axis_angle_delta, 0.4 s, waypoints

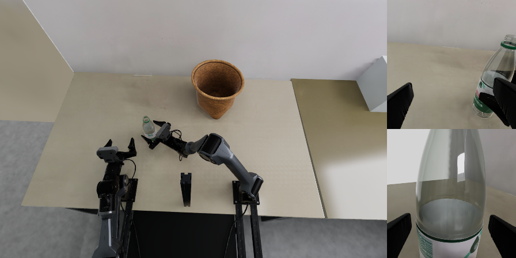R 286 197 107, 50 87 -6, 87 -50 0, 95. L 175 297 192, 98 3 -20, 6 -99 15, 100. Camera -197 -28 1050, 47 0 -89, 3 -100 2

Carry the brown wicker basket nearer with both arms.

right position: -0.4 -0.6 0.9; rotation: -0.92 0.40 -0.01 0.8; gripper: 10.0
left position: 0.1 -0.2 1.0; rotation: -0.62 0.65 -0.45 1.1
